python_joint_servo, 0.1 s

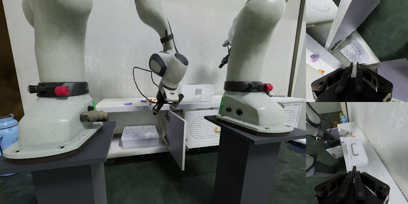R joints -122 29 83 -120 7 110 -112, 427 -552 588, 19 59 -79, 95 -31 0, 0. L joints -49 28 -12 -140 86 138 -14, 293 -31 299, 56 19 -81, -70 63 -34, 16. Camera -405 121 498, 96 -19 -19, -19 -98 0
right.servo_j([-2.130, 0.506, 1.449, -2.095, 0.123, 1.927, -1.953])
right.gripper.move(0.000)
left.servo_j([-0.848, 0.481, -0.206, -2.447, 1.501, 2.415, -0.240])
left.gripper.move(0.016)

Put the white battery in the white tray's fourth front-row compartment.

left.servo_j([-0.798, 0.381, -0.271, -2.415, 1.171, 2.439, -0.214])
left.gripper.move(0.017)
